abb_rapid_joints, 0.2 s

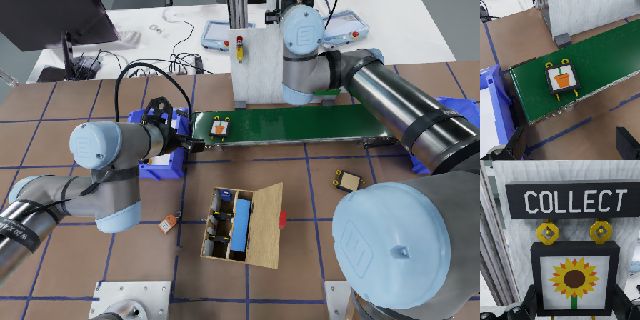R joints 100 -58 77 -174 -102 5, 855 -150 387, 89 -4 -45, -5 -100 0, 72. L joints -93 -84 -125 -27 78 19, 516 153 259, 52 -24 -82, -42 -91 0, 88. Camera 183 -26 814, 41 5 -91, -1 -100 -6
T_ROB_R: MoveAbsJ [99.8,-57.7,77.0,-173.6,-101.6,4.8], vmax, fine, tool0;
T_ROB_R: g_MoveTo 71.9;
T_ROB_L: MoveAbsJ [-93.3,-84.4,-125.0,-27.1,77.6,19.0], vmax, fine, tool0;
T_ROB_L: g_MoveTo 87.6;

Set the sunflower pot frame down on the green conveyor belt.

T_ROB_R: MoveAbsJ [99.8,-55.8,77.3,-179.3,-101.8,4.2], vmax, fine, tool0;
T_ROB_R: g_MoveTo 59.5;
